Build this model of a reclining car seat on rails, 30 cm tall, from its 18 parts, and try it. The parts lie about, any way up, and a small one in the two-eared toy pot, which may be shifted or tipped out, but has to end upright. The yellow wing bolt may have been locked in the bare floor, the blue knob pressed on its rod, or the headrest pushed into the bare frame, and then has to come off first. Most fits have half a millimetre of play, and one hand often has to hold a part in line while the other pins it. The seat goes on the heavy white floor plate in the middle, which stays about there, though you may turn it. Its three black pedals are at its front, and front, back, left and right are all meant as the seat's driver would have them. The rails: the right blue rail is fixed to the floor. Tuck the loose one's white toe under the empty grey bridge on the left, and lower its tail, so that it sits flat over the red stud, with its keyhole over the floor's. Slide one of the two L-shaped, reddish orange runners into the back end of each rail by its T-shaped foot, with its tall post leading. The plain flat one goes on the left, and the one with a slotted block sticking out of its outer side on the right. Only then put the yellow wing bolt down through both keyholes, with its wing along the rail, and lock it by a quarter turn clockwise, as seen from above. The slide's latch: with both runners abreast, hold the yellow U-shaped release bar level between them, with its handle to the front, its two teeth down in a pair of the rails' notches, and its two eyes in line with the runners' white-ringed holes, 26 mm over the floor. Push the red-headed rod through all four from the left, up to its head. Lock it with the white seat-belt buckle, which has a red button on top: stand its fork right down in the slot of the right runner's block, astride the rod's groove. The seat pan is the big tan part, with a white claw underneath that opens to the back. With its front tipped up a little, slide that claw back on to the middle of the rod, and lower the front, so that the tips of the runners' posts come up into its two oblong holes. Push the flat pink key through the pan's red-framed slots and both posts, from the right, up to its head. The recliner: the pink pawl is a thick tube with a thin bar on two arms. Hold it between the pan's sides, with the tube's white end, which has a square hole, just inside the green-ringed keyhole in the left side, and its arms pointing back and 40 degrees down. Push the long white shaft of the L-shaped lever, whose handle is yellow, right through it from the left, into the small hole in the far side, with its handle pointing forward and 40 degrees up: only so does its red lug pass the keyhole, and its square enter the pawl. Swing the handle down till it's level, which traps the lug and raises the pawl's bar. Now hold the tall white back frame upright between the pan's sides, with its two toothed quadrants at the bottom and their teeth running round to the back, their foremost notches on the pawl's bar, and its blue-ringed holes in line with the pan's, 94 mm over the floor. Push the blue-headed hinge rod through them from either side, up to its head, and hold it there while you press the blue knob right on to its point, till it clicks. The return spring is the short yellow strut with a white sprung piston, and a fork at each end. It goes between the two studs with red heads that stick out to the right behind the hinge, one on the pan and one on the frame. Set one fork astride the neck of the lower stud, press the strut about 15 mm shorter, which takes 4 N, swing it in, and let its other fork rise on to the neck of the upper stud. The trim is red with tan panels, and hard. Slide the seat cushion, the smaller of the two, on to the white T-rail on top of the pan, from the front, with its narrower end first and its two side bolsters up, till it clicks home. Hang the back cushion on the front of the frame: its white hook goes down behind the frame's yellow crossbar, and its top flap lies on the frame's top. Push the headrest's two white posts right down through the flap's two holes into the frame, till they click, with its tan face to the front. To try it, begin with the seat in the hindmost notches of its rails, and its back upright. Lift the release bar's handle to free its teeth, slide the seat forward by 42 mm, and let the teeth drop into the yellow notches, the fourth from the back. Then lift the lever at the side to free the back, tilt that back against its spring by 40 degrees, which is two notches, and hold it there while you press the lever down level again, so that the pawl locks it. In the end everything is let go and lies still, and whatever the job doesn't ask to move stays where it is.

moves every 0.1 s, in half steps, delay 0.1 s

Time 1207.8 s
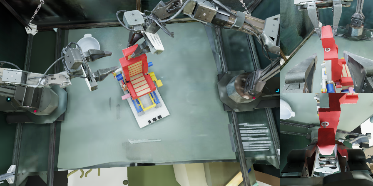C575 R487645328437571469540495409027 L475644322589519541541500409051

L510528505501498510500
R500504500 L508528504501498508500
R500504500 L510526505503498508500
R500506500 L510524505503500508500
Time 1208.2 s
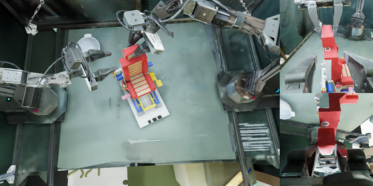C575 R487645328437571469540495409027 L474644322589519541542500409051

R500504500 L510528505503500510500
R500506500 L510526503503500508500
R500504500 L510526505501498508500
R500506500 L510526505501498508500
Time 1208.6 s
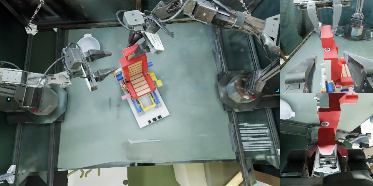C575 R487645328437571469540495409027 L475644322589519541541500409051

R500504500 L508526504501498510500
R500504500 L508528504501498510500
R500504500 L510526505503498508500
R500504500 L510526505503500508500
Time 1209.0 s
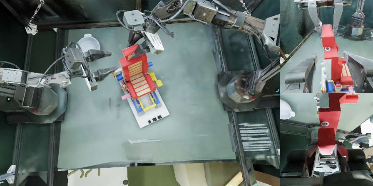C575 R487645328437571469540495409027 L474644322589519541542500409051

R500504500 L510526503503500508500
R500504500 L510528505501498508500
R500506500 L510526505503498508500
R500506500 L510526505503498508500
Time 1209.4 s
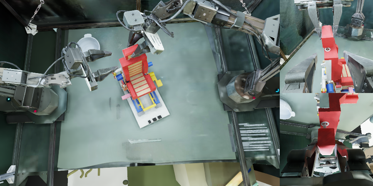C575 R487645328437571469540495409027 L474644322589519541542500409051

R500504500 L510528505501500510500
R500504500 L510528503501500510500
R500504500 L510528503501500510500
R500504500 L508526504503498508500
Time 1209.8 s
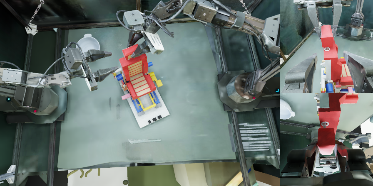C575 R487645328437571469540495409027 L474644322589519540541499409051

R500504500 L510526505503498508500
L510524505503498508500
R500504500 L510526505503498508500
R500504500 L510528505501500510500
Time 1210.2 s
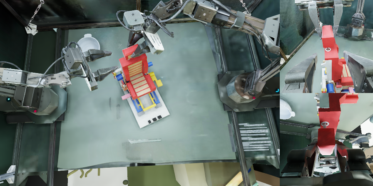C575 R487645328437571469540495409027 L474644322589519541542500409051

R500504500 L510528503501500510500
R500504500 L510528503503500510500
L510524505503498508500
R500506500 L510524505503498508500
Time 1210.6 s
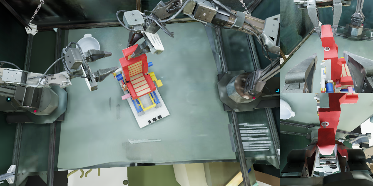C575 R487645328437571469540495409027 L474644322589519541542499409051

R500504500 L510526507503498508500
R500504500 L510526505503500508500
L510526505503500508500
R500504500 L510528505503498510500
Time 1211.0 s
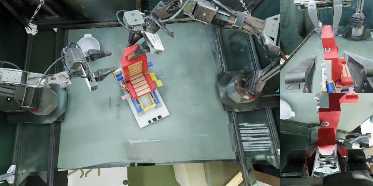C575 R487645328437571469540495409027 L475644322589519541541500409051

R500504500 L510528503501498510500
R500504500 L510526505501498508500
R500506500 L510526503503500508500
R500508500 L510526503503500510500
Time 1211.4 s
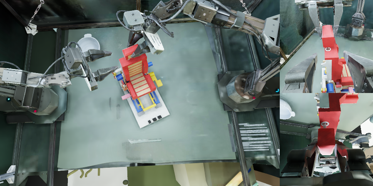C575 R487645328437571469540495409027 L474644322589519541542500409051

R500510498 L510526505503500510500
R500512500 L510528505503498508500
R500512500 L510526505503498508500
R502514498 L510526505503498508500
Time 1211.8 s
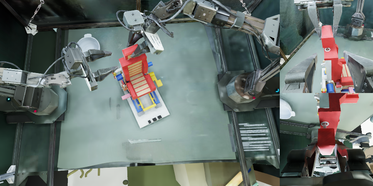C575 R487645328436571469540495408027 L474644322589519542542500409051

R502514498 L510528503501500510500
R502514500 L510528501501500510500
R502514500 L510528501503500510500
R502512498 L510524503503500508500
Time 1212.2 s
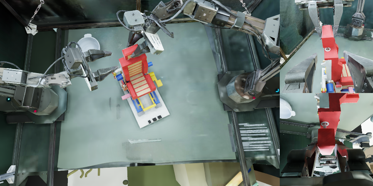C575 R487645328436570469540495408027 L474644322589519541542499409051

R502514498 L510526503503500508500
R502514500 L510524503503500508500
R502512498 L510526503503500508500
R502514500 L510526505503500508500
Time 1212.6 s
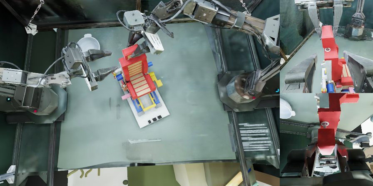C575 R487645328436570469540495408027 L474644322589519541542500409051

R502514500 L510528503501500510500
R502514500 L508528504501498510500
R502514500 L508528504501498510500
R502514500 L510524505503498508500
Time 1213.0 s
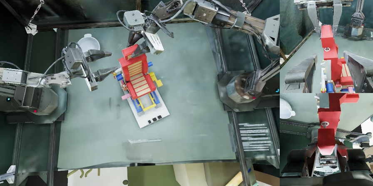C575 R487645328436570469540495408027 L474645322589520541542499409051

R502514500 L510524505503498508500
R502514500 L510526505503500508500
R502514500 L510524503503500508500
R504514500 L510526503503500508500
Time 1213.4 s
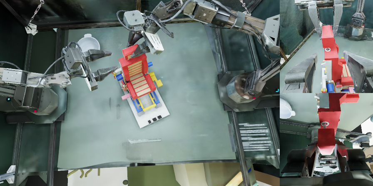C575 R487645328436570469540495408027 L474644322589519541542500409051

R504514500 L510526505501498508500
R502514500 L510526505501498508500
R502514500 L510526505501498508500
R502508498500498496523 L510526503501500508500
R500502496500498496523 L510526503503500510500
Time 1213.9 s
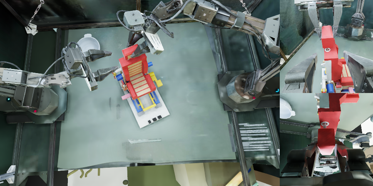C575 R487646328437571469540495408030 L474644322589519541542500409051

R500500496500500496518 L510526505503498510500
R498486500 L510526505503498508500
R498480502 L510526505501498508500
R498480504 L510526503501500508500
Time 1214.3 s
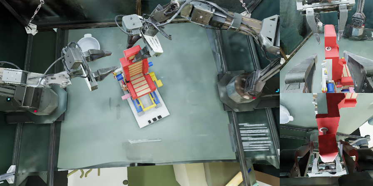C575 R487649327440573468540493409048 L474644322589519541542500409051

R498478502 L510528503501500510500
R496476502502500506500 L510528503501500510500
R496476502502500506500 L510526505503498508500
R498478504 L510524505503498508500
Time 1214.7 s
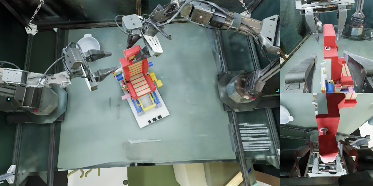C575 R487649327440573468540493409048 L474644322589519541542500409051

R498476504502500506500 L510524505503498508500
R498478502 L510526503503500508500
R496474502502500506500 L510526503503500508500
R496476502502500506500 L510528503503500510500
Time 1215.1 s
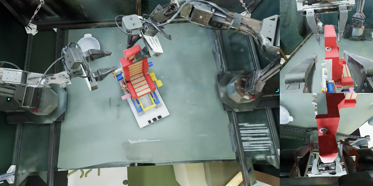C575 R487649327440573468540492409048 L474644322589519541542500409051

R496476504502500506500 L510528503501500510500
R496474504502500506500 L510528503501500510500
R496474504502500506500 L510526505503500508500
R496472504501500508500 L510526505503498508500
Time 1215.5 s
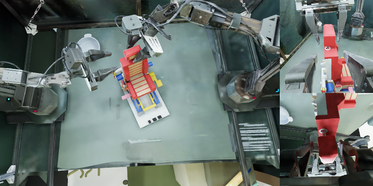C575 R488649327441574467540492409048 L474644322589519541541500409051

R496472504501500508500 L510524505503498508500
R496474504502500506500 L508526504501498508500
R496474506504502506500 L510528503501500510500
R496472504503502508500 L510526503501500508500
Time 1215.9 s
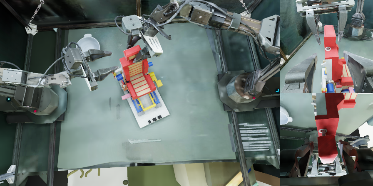C575 R488650327441574467540492409048 L474644322589519541542500409051

R496474504501500508500 L510528505503498508500
R498472504501500508500 L510526505503498508500
R498474502502500506500 L508528506503498510500
R498472504502500506500 L508528502501500510500
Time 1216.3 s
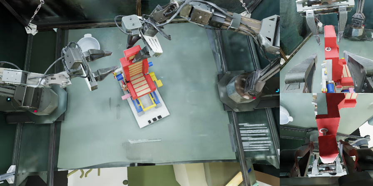C575 R487649327440573467540492409048 L474644322589519541542500409051

R498474504504500506500 L510528503501500510500
R498474504504500506500 L510526505503500508500
R496472504503500508500 L510524505503498508500
R496472502501500508500 L510526505503498508500
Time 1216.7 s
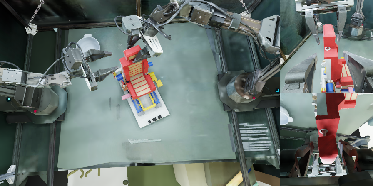C575 R488650327441574468540492409048 L474644322589519541541500409051

R496472504501500508500 L510526505501498508500
R496472504501500508500 L510526505501500508500
R498474506502502506500 L510528505503500510500
R498474506502502506500 L510526505503498510500
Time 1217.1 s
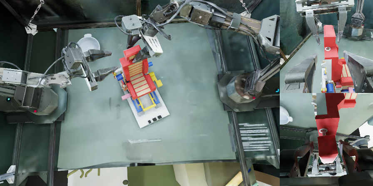C575 R487649327441573467540492409048 L475644322590519540541500409051

R498476504504500506500 L508526504501498508500
R498474504504500506500 L508526504503498508500
R496474504501500508500 L510524505503498508500
R496472502501500508500 L510526505503498508500
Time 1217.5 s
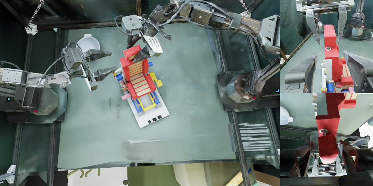C575 R487649327441574467540492409048 L474644322589519541542500409051

R496472504501500508500 L510526503501500508500
R498474504502500506500 L510528503501500510500
R498472506504500506500 L510526503503500510500
R498474504504500506500 L510526503503500508500
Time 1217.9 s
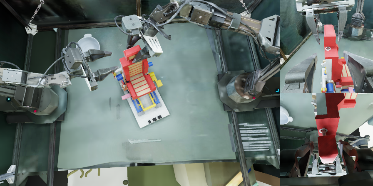C575 R488649327441574467540492409048 L474644322589519541542500409051

R496472506503502508500 L510524505503500508500
R496472504501502508500 L510526505501498508500
R498472504501500508500 L510526505501498508500
R498472502501500508500 L510526503501498508500
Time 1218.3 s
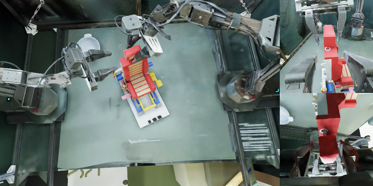C575 R487649327440573468540492409048 L474644322589519541542500409051

R498472502502500506500 L510526505501498508500
R498474504502500506500 L510526505501498508500
R498474504504500506500 L510526503501500510500
R498474504504500506500 L510528503501500510500
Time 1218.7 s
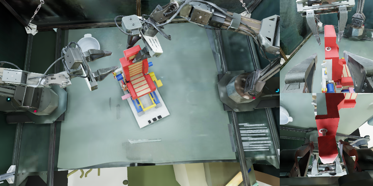C575 R487649327441574467540492409048 L474644322589519541542500409051

R496472506501500508500 L510526505503500508500
R496472502501500508500 L510524505503498508500
R498472504501500508500 L510524505503498508500
R496474504502500506500 L510526505503498508500
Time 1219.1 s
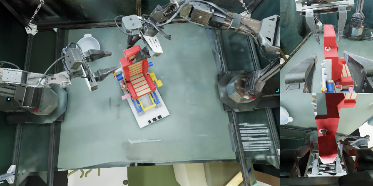C575 R487649327441573467540492409048 L474644322589519541542500409051

R496472506503502508500 L510526503503500508500
R496474504504500506500 L510528503501500510500
R498474504504500506500 L510528503501500510500
R498474502502500506500 L510528505501498508500
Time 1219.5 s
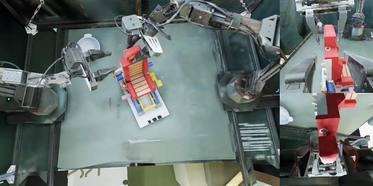C575 R487650327441574468540492409048 L474645322589519541542500409051

R496472502501500508500 L510526505503500508500
R496472502501500508500 L510526505503498508500
R498472504501500508500 L510526505503498510500
R496472504503500508500 L510526505503498510500
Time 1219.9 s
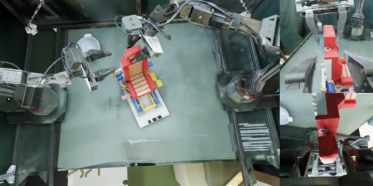C575 R487649327441573467540492409048 L474644322589519541542500409051

R498474504502500506500 L510526505501500508500
R498474506502502506500 L510526503503500508500
R498474506504500506500 L510524503503500508500
R496472504503500508500 L510526505503498508500
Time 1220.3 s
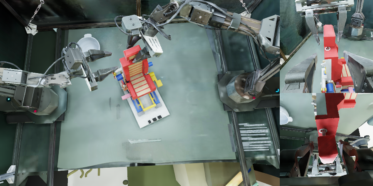C575 R487649327441574467540492409048 L474644322589519541541500409051

R496472504503500508500 L510526505501498508500
R498472506501502508500 L510526505501498508500
R498474504502500506500 L510528503501500510500
R498474504504500506500 L510528503501500510500
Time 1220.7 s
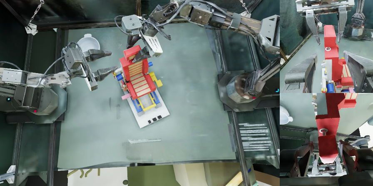C575 R487649327440573467540492409048 L474644322589519541542500409051

R498474504503500508500 L510526505501498508500
R496472504501500508500 L510526505503498508500
R496474502502500506500 L510524505503498508500
R498472502502500506500 L510526505503500508500
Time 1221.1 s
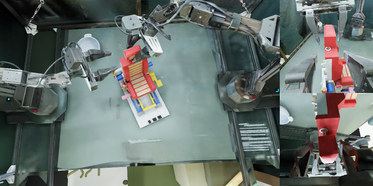C575 R487649327440573467540492409048 L474644322589519541542500409051

R498474506504500506500 L510526503503500508500
R498474506503500508500 L510528503503500510500
R496472504501500508500 L508528504501498510500
R496472504501502508500 L508528504501498510500
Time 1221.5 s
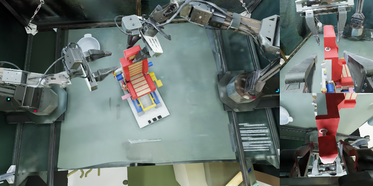C575 R487649327441573467540492409048 L474644322589519541542500409051

R498472506503502508500 L510526505503500508500
R498474504504500506500 L510524505503500508500
R498474502502500506500 L510526505503498508500
R500474502502500506500 L508526504501498508500
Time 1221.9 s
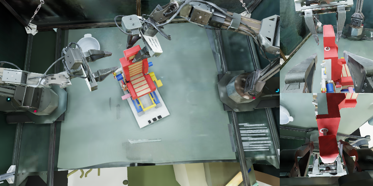C575 R487649327440574468540492409048 L474644322589519541541500409051

R498474502502500506500 L508526504501498508500
R498472502502500506500 L510526505501498508500
R498474502502500506500 L510526503501500508500
R498472504501500508500 L510526503503500510500
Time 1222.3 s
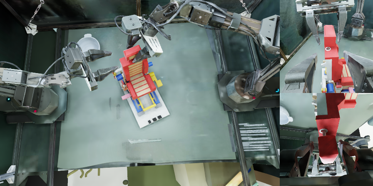C575 R487650327441574467540492409048 L474644322589519541542500409051

R496472504501500508500 L510526505503498510500
R496472504503500508500 L508528504501498508500
R496474504504500506500 L510524505501500508500
R498474504502500506500 L510526505503500508500
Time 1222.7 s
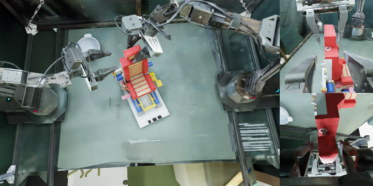C575 R487649327441574467540492409048 L474644322589519541542500409051

R498474506503500508500 L510526503503500508500
R496472504503500508500 L508526506503498508500
R496474504502500506500 L508526506501498508500
R498472504501500508500 L508528506501498508500
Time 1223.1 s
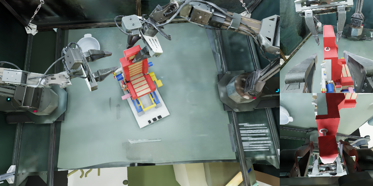C575 R487649327441574467540492409048 L475644322590519540541500409051

R498472504501500508500 L508528504501498510500
R496472504501500508500 L508528504503498510500
R498476504502502506500 L508526504503498508500
R498474506504500506500 L510524505503498508500
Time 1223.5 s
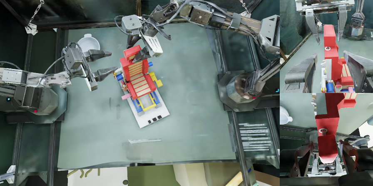C575 R487649327440573467540492409048 L474644322589519541542500409051

R496474504504500506500 L510526503503500508500
R498474504504500506500 L510526503501500508500
R498472506503500508500 L510528503501500510500
R496472504501500508500 L510528503501498510500
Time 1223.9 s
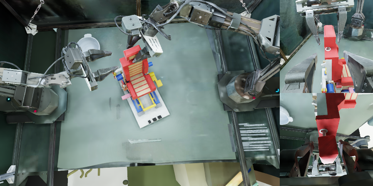C575 R487650327441574468540492409048 L474644322589519541542500409051

R496472504501500508500 L508528504503498508500
R496472504501500508500 L510526505503498508500
R498474506502502506500 L510526503503500508500
R496474504504500506500 L510528501503500510500
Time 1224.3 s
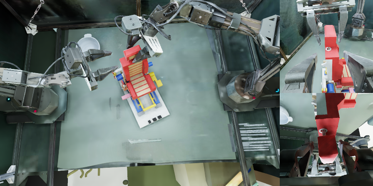C575 R487649327441573467540492409048 L474644322589519541542500409051

R496474504503500508500 L510528501501500510500
R498470504501502508500 L510528503501500510500
R498472504501500508500 L510526501503500508500
R498474502502500506500 L510526503503500508500
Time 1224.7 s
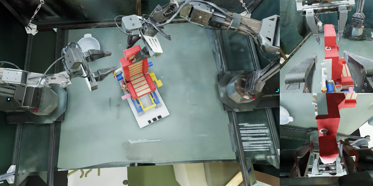C575 R487649327440573468540492409048 L474644322589519541542500409051

R498474504502500506500 L510526505503500508500
R498474504504500506500 L510526503501500508500
R498474504502500506500 L510528505501498510500
R498472504501500508500 L508528504501498510500
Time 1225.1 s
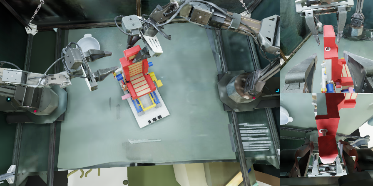C575 R487650327441574467540492409048 L474644322589519541542500409051

R496472504501500508500 L510526505503498508500
R498474506504502506500 L510524505503500508500
R498474504504502506500 L510524505503500508500
R496472504503500508500 L510526505503500508500
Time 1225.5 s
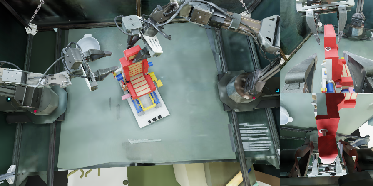C575 R487650327441574468540492409048 L475644322589519540541500409051

R496472504501500508500 L508526504503498508500
R498472502501500508500 L508526506501498508500
R498472504501500508500 L508528506501498510500
R498474504502500506500 L508528504501498510500
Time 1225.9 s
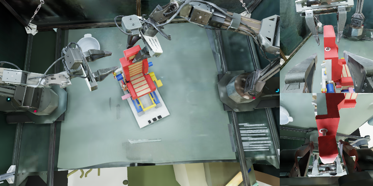C575 R487649327440573467540492409048 L475644322589519541541500409051

R498474506504500506500 L508526504503498508500
R498474506504500506500 L510524505503498508500
R496472504503500508500 L510526505503498508500
R496472504501500508500 L510526503501500508500
